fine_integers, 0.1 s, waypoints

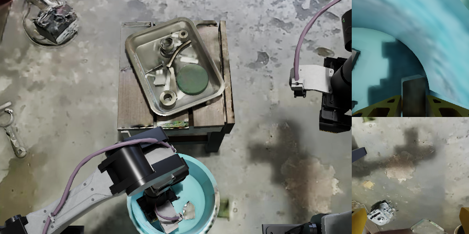R 285 -329 493, -1 -1 -100, 98 -21 -1, 91. L 78 43 74, -46 -6 -89, -51 83 20, 20. Camera 16 -4 1201, 32 0 -95, -1 -100 0
28462,-32875,49271,-24369,-19791,236,9128,7790,4279,7431,7815,-25484,-1034,2039

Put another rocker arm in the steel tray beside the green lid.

28515,-32891,49211,-24353,-19822,99,9121,8353,3447,12554,7771,-25494,-731,0
